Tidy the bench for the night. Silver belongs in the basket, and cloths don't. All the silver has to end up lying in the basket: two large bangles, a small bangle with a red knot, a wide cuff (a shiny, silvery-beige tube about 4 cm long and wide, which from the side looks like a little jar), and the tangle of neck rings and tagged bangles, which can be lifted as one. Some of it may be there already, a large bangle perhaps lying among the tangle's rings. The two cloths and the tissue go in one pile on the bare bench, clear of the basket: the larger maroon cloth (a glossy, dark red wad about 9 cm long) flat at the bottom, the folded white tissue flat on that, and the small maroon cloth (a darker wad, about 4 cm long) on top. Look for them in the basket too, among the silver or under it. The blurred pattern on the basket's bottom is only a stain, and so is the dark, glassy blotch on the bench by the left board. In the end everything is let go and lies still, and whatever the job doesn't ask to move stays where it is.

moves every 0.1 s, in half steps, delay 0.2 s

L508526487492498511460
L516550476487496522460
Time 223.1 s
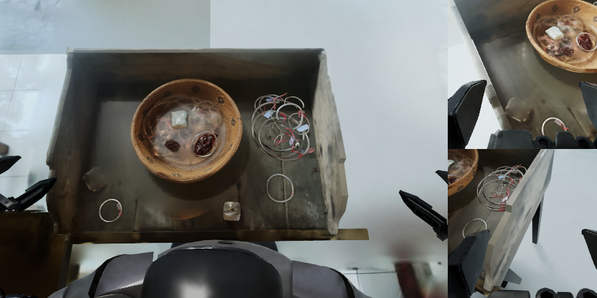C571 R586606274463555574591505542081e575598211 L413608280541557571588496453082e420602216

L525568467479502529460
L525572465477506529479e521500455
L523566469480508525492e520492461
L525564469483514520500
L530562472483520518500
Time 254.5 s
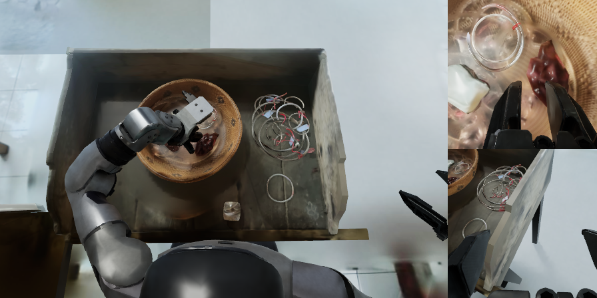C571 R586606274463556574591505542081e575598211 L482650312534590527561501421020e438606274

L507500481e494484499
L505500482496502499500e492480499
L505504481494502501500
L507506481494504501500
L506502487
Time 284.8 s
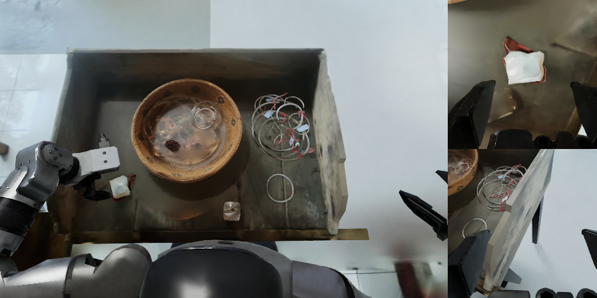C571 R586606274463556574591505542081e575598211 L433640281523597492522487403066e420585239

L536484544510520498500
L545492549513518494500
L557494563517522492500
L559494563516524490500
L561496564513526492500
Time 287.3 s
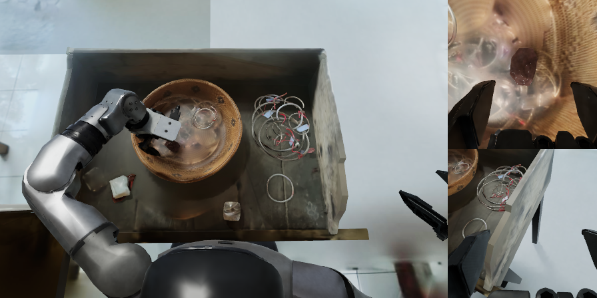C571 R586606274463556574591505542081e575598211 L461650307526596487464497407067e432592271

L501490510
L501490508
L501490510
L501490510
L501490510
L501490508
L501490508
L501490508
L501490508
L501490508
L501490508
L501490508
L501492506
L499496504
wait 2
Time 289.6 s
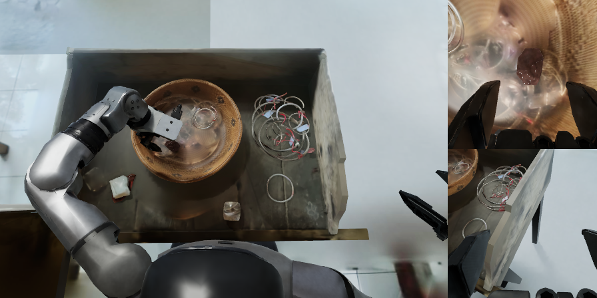C571 R586606274463556574591505542081e575598211 L462650308526596488460499408055e433593272

L506516499498510500500
L504516499498506500500
L503516496
L501516494
L503516496
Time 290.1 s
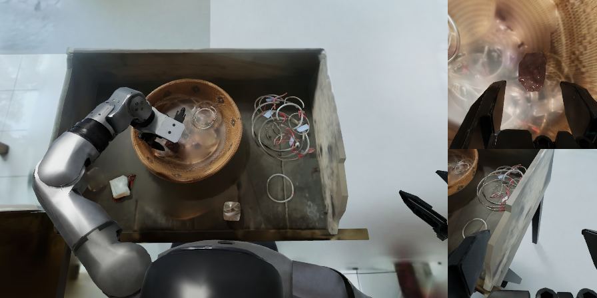C571 R586606274463556574591505542081e575598211 L463652308526596487455500411047e434594273

L503518494498502502500
L503518494
L501518496
L501518496
L503518494500502500500
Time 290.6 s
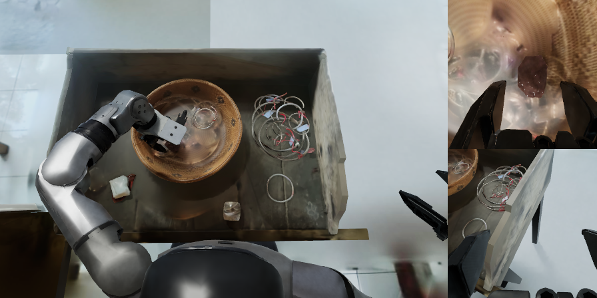C571 R586606274463556574591505542081e575598211 L464655308525596486454499411047e435596273

L503518494
L503518494
L503518494
L501516494
L501512496
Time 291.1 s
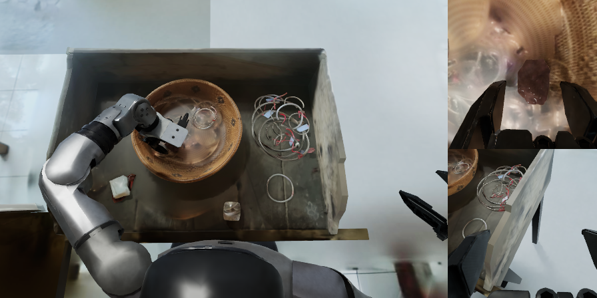C571 R586606274463556574591505542081e575598211 L464658308526596487454500411047e435597274

L499508496
L499508496
L499506494
L499506496
L499506496
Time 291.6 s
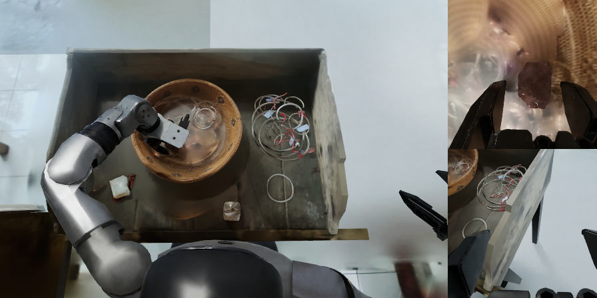C571 R586606274463556574591505542081e575598211 L464659308526596487454500411047e436598274

L499506496
L499506494
L499506494
L499506494
L499506494
L499506494
L499506494
L499506496
L499506496
L499504496
L499504496
L499504496
L499504496
L499504496
L498504498
L498504498
L498504498
L499504496
L499504496
L499504496498502502494
L498504498498502502494
L500504498498500500488
L500504500500500500488
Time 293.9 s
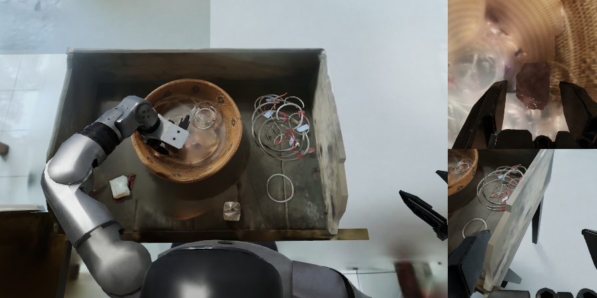C571 R586606274463556574591505542081e575598211 L464659307525596486453499412042e436598274

L502502502500500500488
L502504502502498500488
L502504502500498500488
L502504502502498500488
L502504502500500500488
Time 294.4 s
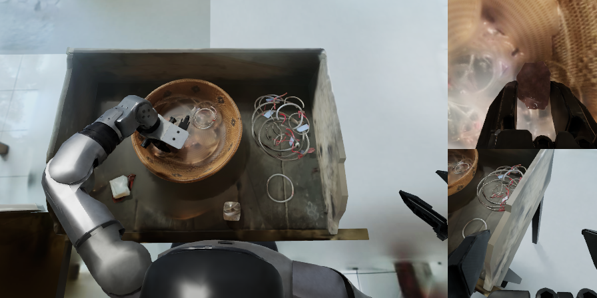C571 R586606274463556574591505542081e575598211 L464659307525596485453498412025e436598274

L502504500500500500488
L502504500500500500504
hold
hold
hold
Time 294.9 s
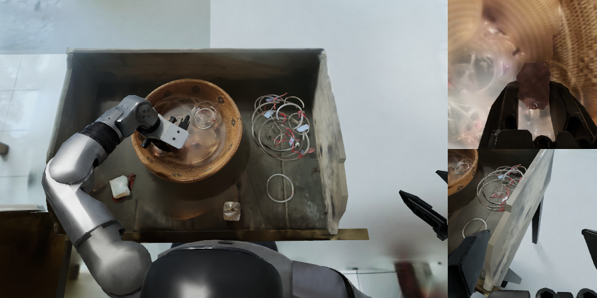C571 R586606274463556574591505542081e575598211 L464659307525596485453498412023e436597274

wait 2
L500466498504502499500
L496428497506506499500
L488394486514516498500
L485382480521524495500
L471406461519528495500
L463438452515532496500
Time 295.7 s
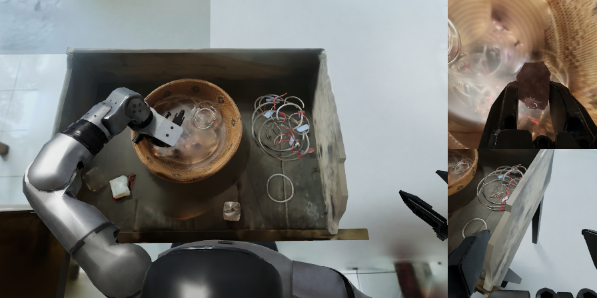C571 R586606274463556574591505542081e575598211 L460644307524597493449507414023e431591269

L455458449510530498500
L451472448508530499500
L449484446506530503500
L446494441505530505500
L463498460503520505500
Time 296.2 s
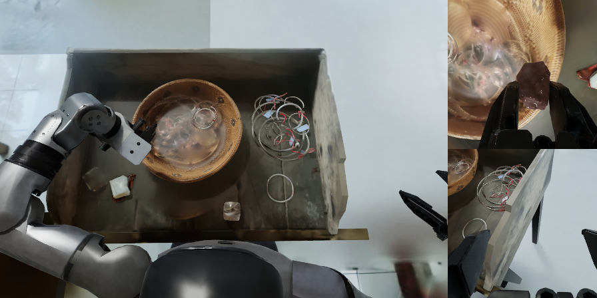C571 R586606274463556574591505542081e575598211 L450635296525597496434514426023e423586256

L461502460499520506500
L452506454497520508500
L436506442495522509500
L441530447486524510500
L454548455481522507500
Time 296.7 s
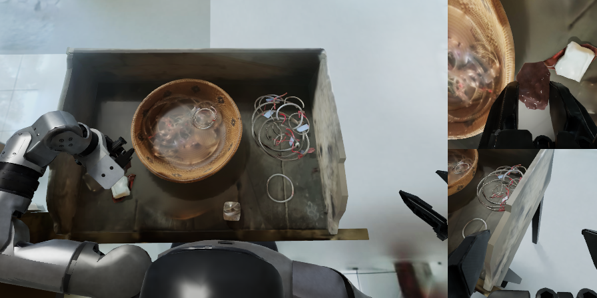C571 R586606274463556574591505542081e575598211 L439635286519598494423511437023e421585249

L463554464479518507500
L475548476483512504500
L484544485486508502500
L489538490490504501500
L491530493492502501500
